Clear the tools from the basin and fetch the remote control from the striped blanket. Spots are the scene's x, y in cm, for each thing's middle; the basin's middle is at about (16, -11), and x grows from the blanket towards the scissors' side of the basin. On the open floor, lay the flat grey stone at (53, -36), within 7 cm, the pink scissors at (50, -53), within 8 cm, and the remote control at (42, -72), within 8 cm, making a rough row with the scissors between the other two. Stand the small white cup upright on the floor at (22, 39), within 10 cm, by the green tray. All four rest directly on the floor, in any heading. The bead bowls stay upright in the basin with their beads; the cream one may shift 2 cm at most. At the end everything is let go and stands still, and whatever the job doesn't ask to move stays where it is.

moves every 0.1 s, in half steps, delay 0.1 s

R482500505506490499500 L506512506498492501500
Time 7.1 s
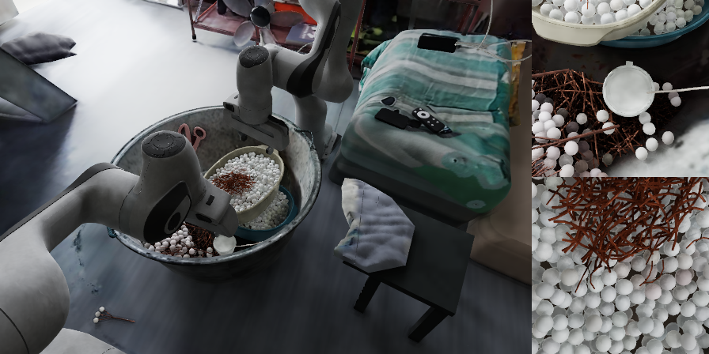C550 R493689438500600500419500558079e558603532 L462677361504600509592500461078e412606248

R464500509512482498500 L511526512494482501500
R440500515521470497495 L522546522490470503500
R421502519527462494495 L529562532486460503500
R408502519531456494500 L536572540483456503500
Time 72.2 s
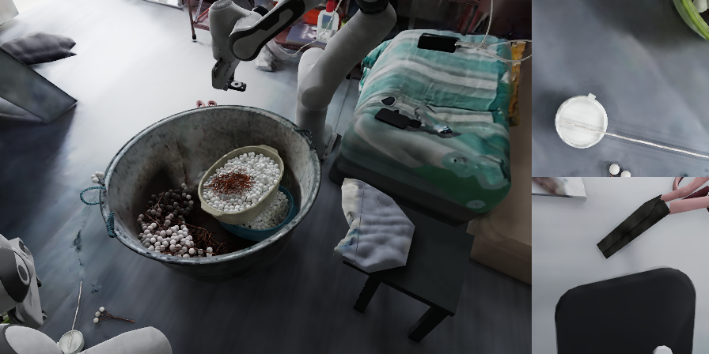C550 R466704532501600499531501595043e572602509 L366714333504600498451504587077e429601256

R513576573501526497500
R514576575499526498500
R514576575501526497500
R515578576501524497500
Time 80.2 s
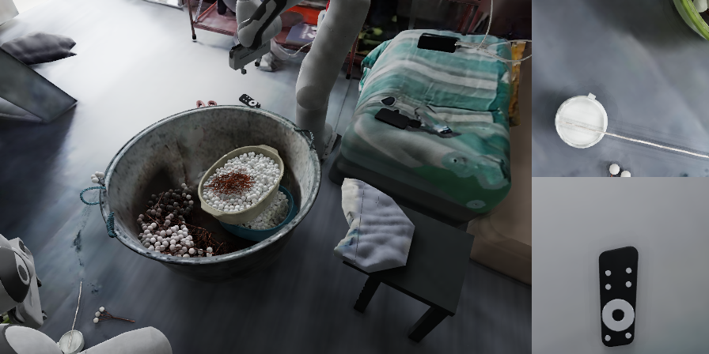C550 R485720580501600499571500571064e552598517 L366714333504600498451504587077e429601256

hold
hold
hold
hold
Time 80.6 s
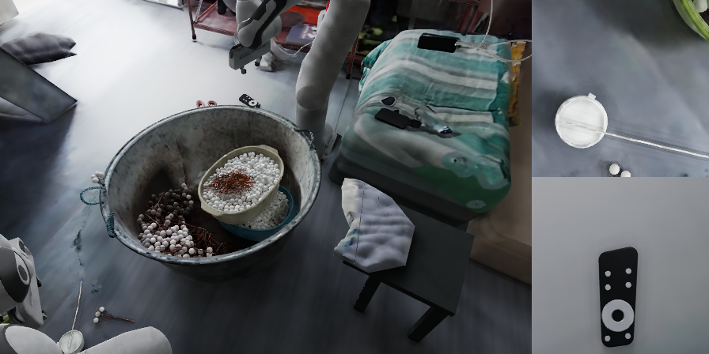C550 R485720581501600499571500571064e552598517 L366714333504600498451504587077e429601256

hold
hold
hold
hold
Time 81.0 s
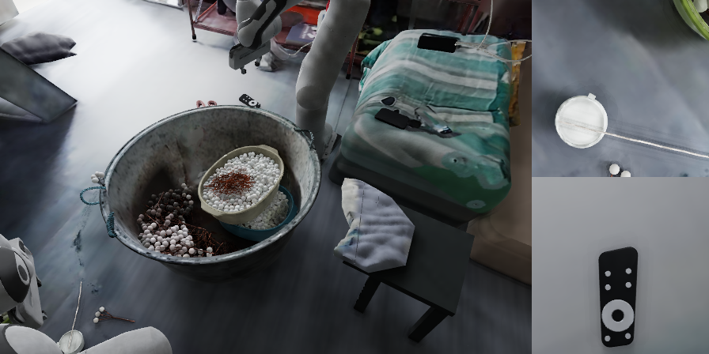C550 R485720581501600499571500571064e552598517 L366714333504600498451504587077e429601256

hold
hold
hold
hold
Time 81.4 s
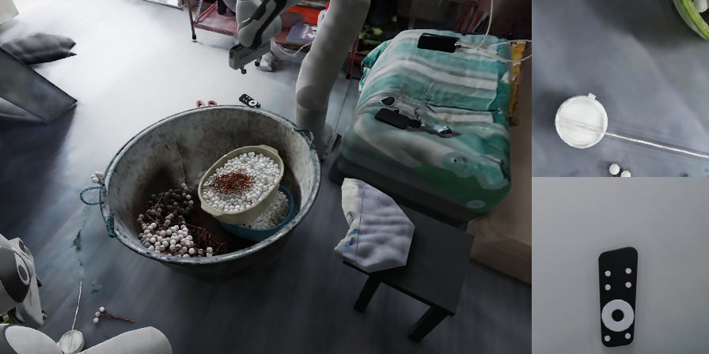C550 R485720581501600499571500571064e552598517 L366714333504600498451504587077e429601256

done
